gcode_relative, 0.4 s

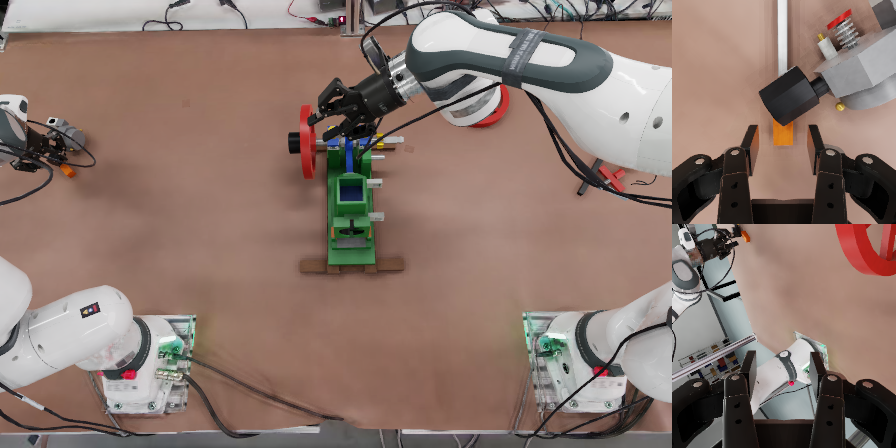R 392 75 353, -17 83 -53, -21 -56 -80, 45. L 492 830 59, 9 7 -99, 71 -70 1, 42. Camera -47 30 1042, 33 2 -94, -1 -100 -3

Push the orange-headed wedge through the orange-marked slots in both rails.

T1 G91 G1 X0.0 Y0.0 Z0.0 A0.0 B0.0 C0.0 S44.4
T2 G91 G1 X0.2 Y0.5 Z-2.6 A0.4 B-0.3 C0.1 S41.7
